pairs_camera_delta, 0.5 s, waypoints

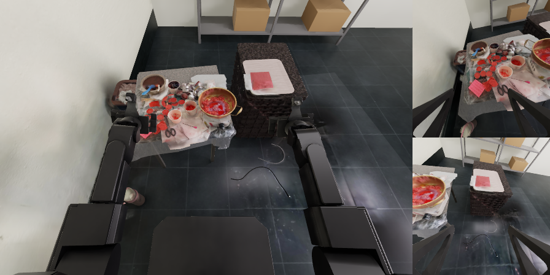R 302 -73 642, 8 -45 89, 99 -7 -13, 99. L -255 -85 635, -10 -46 88, 98 8 16, 99. Base. Camera 730, 0 -50 -87

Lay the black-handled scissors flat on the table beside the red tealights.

R: position x=+0 y=+0 z=+0 rotation rx=+0.1 ry=+0.0 rz=+0.0 | base forward=+25 left=-7 turn_left=-0.6
